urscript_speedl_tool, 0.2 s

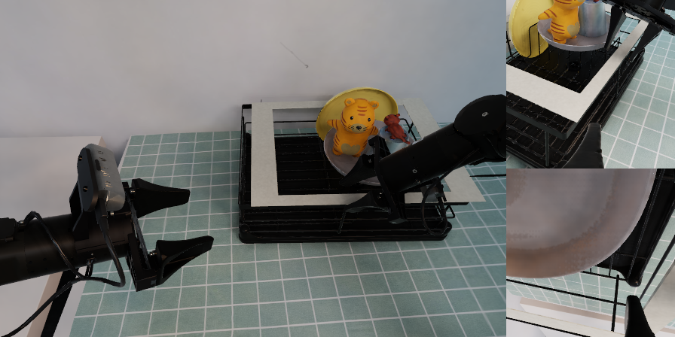R 151 427 318, -60 78 16, 0 20 -98, 43. L -93 325 211, 83 36 42, 46 -2 -89, 73. Camera 577, -3 74 67, 100 4 0

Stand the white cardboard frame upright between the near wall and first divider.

speedl(in_tool([0.008, 0.004, 0.029, 0.00, 0.00, 0.00]), a=5) # right
rq_move(143) # right
speedl(in_tool([0.000, 0.000, 0.000, 0.00, 0.00, 0.00]), a=5) # left
rq_move(65) # left
